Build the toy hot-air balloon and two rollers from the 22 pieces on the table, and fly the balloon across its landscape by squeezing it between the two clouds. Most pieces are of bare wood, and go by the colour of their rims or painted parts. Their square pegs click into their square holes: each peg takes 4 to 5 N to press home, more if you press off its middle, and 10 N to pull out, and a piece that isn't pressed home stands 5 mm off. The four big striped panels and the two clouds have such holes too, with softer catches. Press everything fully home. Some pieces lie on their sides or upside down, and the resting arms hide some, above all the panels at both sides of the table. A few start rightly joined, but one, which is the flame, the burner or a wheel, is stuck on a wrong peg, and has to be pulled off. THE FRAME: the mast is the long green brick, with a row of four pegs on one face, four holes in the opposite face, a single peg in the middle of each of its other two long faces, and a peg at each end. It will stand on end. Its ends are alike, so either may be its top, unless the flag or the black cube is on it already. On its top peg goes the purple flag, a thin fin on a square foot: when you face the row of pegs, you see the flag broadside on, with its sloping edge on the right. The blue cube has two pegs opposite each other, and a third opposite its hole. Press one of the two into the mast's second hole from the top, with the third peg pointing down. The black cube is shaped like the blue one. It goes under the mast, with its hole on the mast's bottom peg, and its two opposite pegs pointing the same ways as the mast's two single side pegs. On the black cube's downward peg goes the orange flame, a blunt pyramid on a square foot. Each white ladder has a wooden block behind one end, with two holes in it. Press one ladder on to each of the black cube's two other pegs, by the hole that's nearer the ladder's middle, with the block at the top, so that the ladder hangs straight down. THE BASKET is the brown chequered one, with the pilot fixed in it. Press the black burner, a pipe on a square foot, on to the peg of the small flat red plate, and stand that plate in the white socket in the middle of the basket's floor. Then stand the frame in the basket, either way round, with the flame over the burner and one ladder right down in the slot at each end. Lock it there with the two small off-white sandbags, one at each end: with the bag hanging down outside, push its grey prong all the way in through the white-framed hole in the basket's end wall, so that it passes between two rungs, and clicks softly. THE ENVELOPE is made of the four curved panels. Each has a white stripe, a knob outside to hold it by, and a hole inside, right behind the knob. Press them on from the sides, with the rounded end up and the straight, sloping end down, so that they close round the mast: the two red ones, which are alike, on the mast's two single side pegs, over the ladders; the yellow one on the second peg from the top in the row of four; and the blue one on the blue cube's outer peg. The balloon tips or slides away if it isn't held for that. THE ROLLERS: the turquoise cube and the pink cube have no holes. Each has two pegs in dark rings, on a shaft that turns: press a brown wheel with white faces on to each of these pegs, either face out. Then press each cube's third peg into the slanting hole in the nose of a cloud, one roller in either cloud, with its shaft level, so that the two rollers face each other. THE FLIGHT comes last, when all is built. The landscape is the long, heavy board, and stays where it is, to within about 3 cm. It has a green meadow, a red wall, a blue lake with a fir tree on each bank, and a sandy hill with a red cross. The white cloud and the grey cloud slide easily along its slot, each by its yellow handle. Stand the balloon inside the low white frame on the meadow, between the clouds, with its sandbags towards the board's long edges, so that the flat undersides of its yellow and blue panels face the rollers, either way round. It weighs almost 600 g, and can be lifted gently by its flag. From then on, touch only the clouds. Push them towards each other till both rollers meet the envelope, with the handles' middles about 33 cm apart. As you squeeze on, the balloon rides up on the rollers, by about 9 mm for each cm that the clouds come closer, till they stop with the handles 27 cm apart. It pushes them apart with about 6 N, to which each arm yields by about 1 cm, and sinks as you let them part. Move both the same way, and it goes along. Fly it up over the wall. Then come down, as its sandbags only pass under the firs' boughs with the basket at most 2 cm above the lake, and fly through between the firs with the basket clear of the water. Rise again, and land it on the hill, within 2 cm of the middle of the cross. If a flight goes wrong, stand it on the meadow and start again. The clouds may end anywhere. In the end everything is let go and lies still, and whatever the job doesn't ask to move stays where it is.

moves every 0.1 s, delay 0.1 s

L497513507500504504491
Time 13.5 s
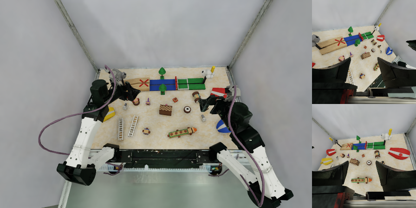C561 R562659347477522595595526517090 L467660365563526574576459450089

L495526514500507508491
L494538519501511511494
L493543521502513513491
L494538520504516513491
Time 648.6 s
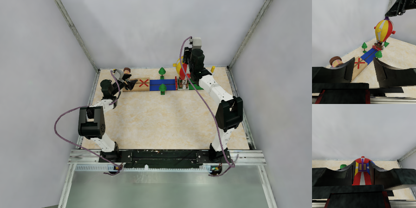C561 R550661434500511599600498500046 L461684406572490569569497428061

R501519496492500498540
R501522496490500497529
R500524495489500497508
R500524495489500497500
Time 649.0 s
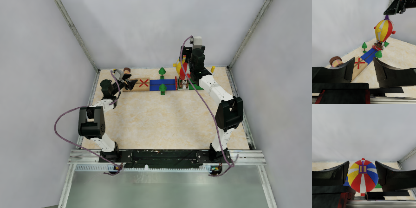C561 R550659434501509600600499499089 L461684406572490569569497428061

R500524495489500497500
R500524495489499497500
R500524495489499497500
R500524495489499497500
R500524495489499497500
R500524495489499497500
R499524495489499497500
R499523495490499497500
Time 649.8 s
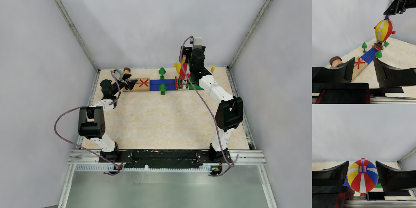C561 R550660434501511599600498499089 L461684406572490569569497428061

R499520496491499497500
R500518497492499498500
R500517497492499498500
R499516497493499498500
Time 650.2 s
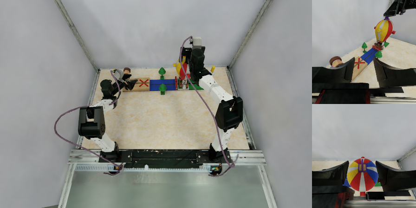C561 R550661434501512599600498499089 L461684406572490569569497428061

R498516497493499498500
R499516497493499498500
R499516497493499498500
R499516497493499498500
R499516497493499498500
R499516497493499498500
R499516497493499498500
R499515497494499498500
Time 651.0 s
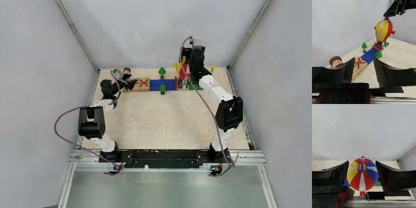C561 R550662434501514599600497499089 L461684406572490569569497428061

R500512498495500498500
R500509499497500499500
R500506499
R499505500
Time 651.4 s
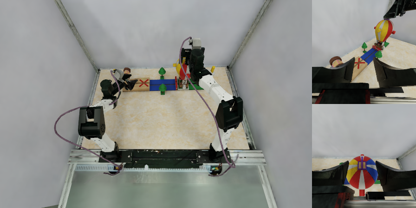C561 R550664433501517599600497499089 L461684406572490569569497428061

R499505500
R499505500
R499505500
R499505500
R499505500
R499504500
R499504500
R499504500
R499503500
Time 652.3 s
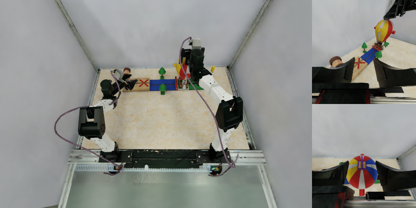C561 R550665433501518598600496499089 L461684406572490569569497428061

R499503500
R499503500
R499503500
R499503500
R499503500
R499503500
R499503500
R499503500
R500494497
R500486493
R501477490
R501466488
R501458486
R502454484503500501500
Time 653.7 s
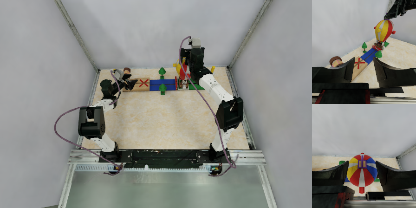C561 R550663432501521598600495500089 L461684406572490569569497428061

R503460484503500501500
R504465486503501502500
R505471488504501502500
R504475490504501502500
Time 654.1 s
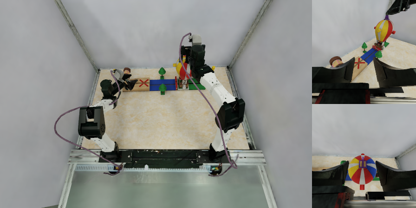C561 R549659431500522598600495501089 L461684406572490569569497428061

R504475491504501502500
R504475491504501502500
R504474491505501502500
R504473492505501502500
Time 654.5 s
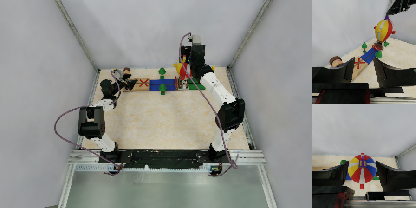C561 R549660430500523597600495501089 L461684406572490569569497428061

R504473492506501502500
R504473492506501502500
R504473492506501502500
R504472492506501502500
R504473492506501502500
R504474493505501502500
R503479494504501502500
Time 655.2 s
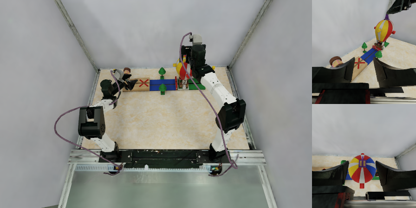C561 R550657429500522598600495501089 L461684406572490569569497428061

R503482495504501501500
R503483495504501501500
R503483495504501501500
R503483496504501501500
R502483495504501501500
R503483495504501501500
R503483496504501501500
R503483496504501501500
R503483496504501501500
R503483496504501501500
R503483496504501501500
R503483496504501501500
R503485497503501501500
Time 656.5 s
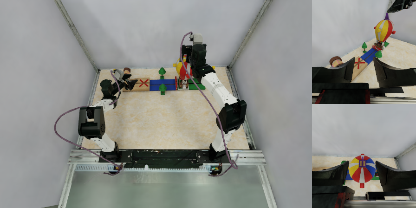C561 R550656429500520598600496501089 L461684406572490569569497428061

R502490498
R500496500
hold
R499501502
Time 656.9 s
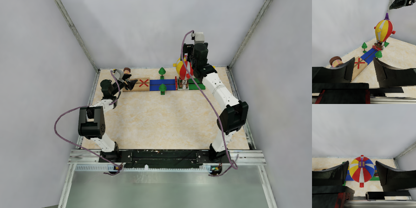C561 R550653428501518598600496500089 L461684406572490569569497428061

R500501502
R500498494 L487500508497500503500
R499494487 L474499516495499505500
R499491480 L466497522493500507500
R503494474498498500500 L457498526492499509496
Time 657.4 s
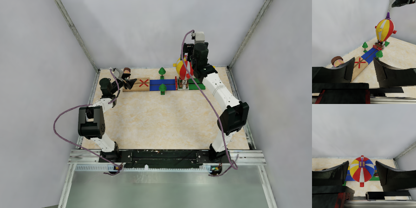C561 R550648425500515599600497500089 L456681410571493570570498429061

R507503472495496498500 L459506524489500510500
R510514473493494497500 L463512521487502509500
R517530487491489496488 L464514519486502509500
R525545501489485495488 L464514518485502509500
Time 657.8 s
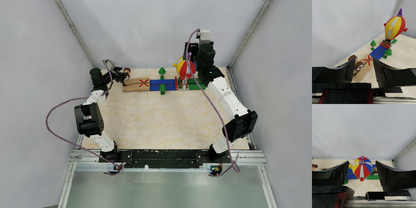C561 R552640415496511599600499504087 L443679419569503572572500431058

R533554512489482494491 L463513517486502509500
R521551513490485495500 L475513509488503506500
R513548511491481496490 L475514507488503505500
R511543512493479497490 L474515508487503505500
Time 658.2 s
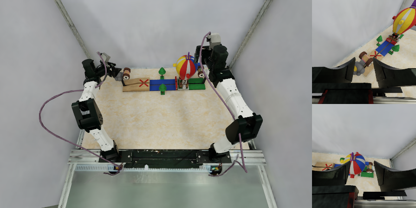C561 R565648418489518598599496512075 L433679426567515572573500432058

R518547515493477497493 L467509514488503507500
R518546515493482497500 L474508508490502505500
R517553516491481497491 L483519500491502503500
R515557516490479497491 L492528494491503501500
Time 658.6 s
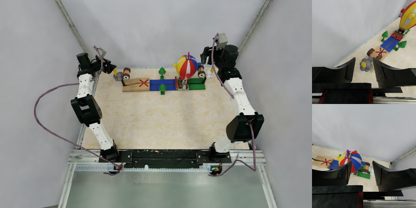C561 R573652420476519595597494525066 L424679432566524572574501432058

R521558517491476497494 L493530498493503501500
R519548514492482498500 L493523500495503501500
R520542513494481498495 L494513499497502500500
R517536511495479499495 L496503498
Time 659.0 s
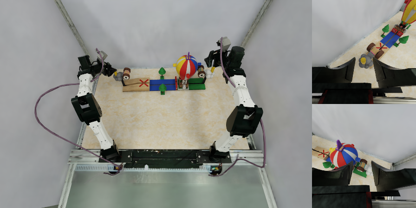C561 R582664424464526590592494538059 L423688432566530569573497431058

R522536512495476499500 L497496498
R520538509494482500500 L498495498
R522546506491482500500 L498496498
R517547504490481501500 L498495498
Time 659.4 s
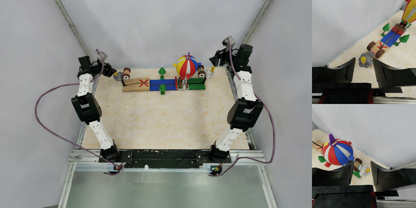C561 R590667428453526584586491551055 L423688431566530569573497431058

R517543506491480501500 L498495498
R519544504491482501500 L498495498
R513543498490486502500 L498496498
R505542495491488503500 L498495498
